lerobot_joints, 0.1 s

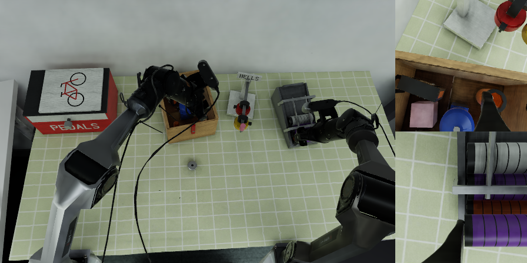R joints -23 101 -60 16 40 -43, 352 -408 79, 29 4 -96, 14 -99 0, 84. L joints -36 131 -124 -20 60 41, 435 -76 149, 19 -49 -85, -93 -36 0, 36. Camera -1 -7 909, 41 -6 -91, -5 -100 4
{"right_j1.pos": -23.4, "right_j2.pos": 101.0, "right_j3.pos": -60.5, "right_j4.pos": 15.9, "right_j5.pos": 39.9, "right_j6.pos": -42.5, "right_grip.pos": 84, "left_j1.pos": -35.7, "left_j2.pos": 131.4, "left_j3.pos": -124.2, "left_j4.pos": -20.0, "left_j5.pos": 60.4, "left_j6.pos": 40.5, "left_grip.pos": 35}

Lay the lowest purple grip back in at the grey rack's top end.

{"right_j1.pos": -23.9, "right_j2.pos": 99.1, "right_j3.pos": -60.8, "right_j4.pos": 14.9, "right_j5.pos": 42.4, "right_j6.pos": -41.6, "right_grip.pos": 69, "left_j1.pos": -35.7, "left_j2.pos": 131.4, "left_j3.pos": -124.2, "left_j4.pos": -20.0, "left_j5.pos": 60.4, "left_j6.pos": 40.5, "left_grip.pos": 35}
